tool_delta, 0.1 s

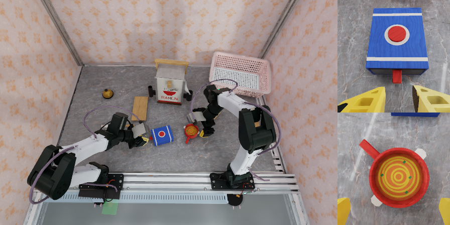R 154 867 424, -43 88 -19, -33 5 94, 91. L -112 876 369, 71 66 23, 31 -1 -95, 27. Camera 939, 1 86 50, 100 -1 0

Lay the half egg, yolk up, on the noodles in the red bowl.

R473493463498491502501 L500500500500500500501
